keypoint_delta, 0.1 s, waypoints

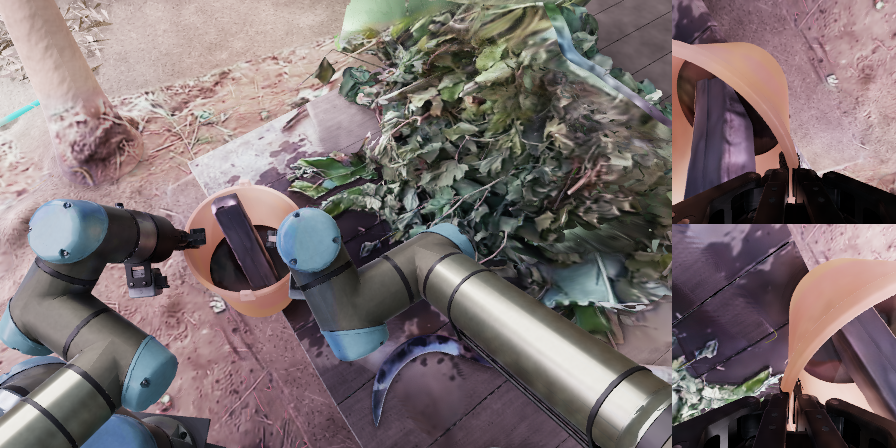R -34 773 371, -7 90 43, -100 -8 1, 5. L -236 769 364, 20 90 38, -97 23 -3, 4. Camera 949, 3 88 47, 100 -3 0

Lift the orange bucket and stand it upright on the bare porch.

R528497504492500500501500500 L532497505511498502502499501
